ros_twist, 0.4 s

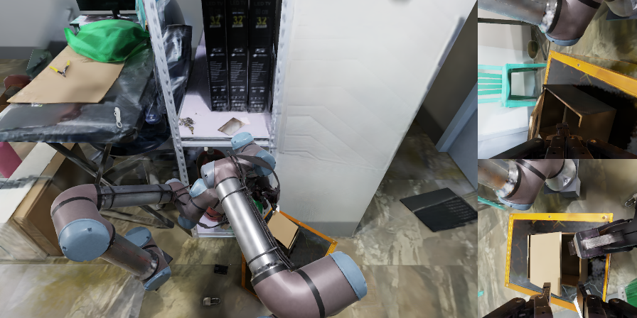R 349 -112 575, 3 -42 -91, -6 90 -42, 34. L 297 -123 502, 28 -82 -50, -17 47 -87, 0. Camera -258 -392 1472, 59 41 -70, 58 -82 0

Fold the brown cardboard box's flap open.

right_twist: {linear: {x: 0.002, y: -0.035, z: -0.050}, angular: {x: 0.00, y: 0.00, z: 0.00}}
right_gripper: {position: 0.034}
left_twist: {linear: {x: 0.006, y: -0.014, z: -0.014}, angular: {x: 0.00, y: 0.00, z: -0.02}}
left_gripper: {position: 0.000}
